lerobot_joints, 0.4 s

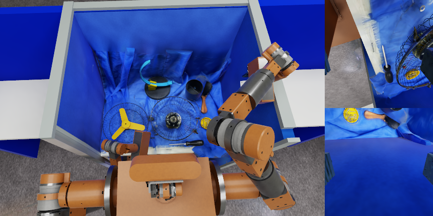R joints 64 123 46 105 -125 -67 40, 383 -370 476, 30 -2 -95, 95 1 30, 88. L joints 84 110 106 130 -1 -124 87, 215 57 153, 19 -37 -91, 94 -19 27, 88. Camera -2 7 1238, 37 -2 -93, -5 -100 0
{"right_j1.pos": 63.5, "right_j2.pos": 123.0, "right_j3.pos": 46.2, "right_j4.pos": 104.6, "right_j5.pos": -125.4, "right_j6.pos": -67.5, "right_j7.pos": 40.4, "right_grip.pos": 100, "left_j1.pos": 83.8, "left_j2.pos": 109.7, "left_j3.pos": 105.9, "left_j4.pos": 129.9, "left_j5.pos": -0.7, "left_j6.pos": -124.4, "left_j7.pos": 87.4, "left_grip.pos": 100}

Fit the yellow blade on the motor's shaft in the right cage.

{"right_j1.pos": 63.5, "right_j2.pos": 123.0, "right_j3.pos": 46.2, "right_j4.pos": 104.6, "right_j5.pos": -125.4, "right_j6.pos": -67.5, "right_j7.pos": 40.4, "right_grip.pos": 100, "left_j1.pos": 78.8, "left_j2.pos": 109.8, "left_j3.pos": 105.0, "left_j4.pos": 123.4, "left_j5.pos": 4.7, "left_j6.pos": -126.2, "left_j7.pos": 86.7, "left_grip.pos": 100}
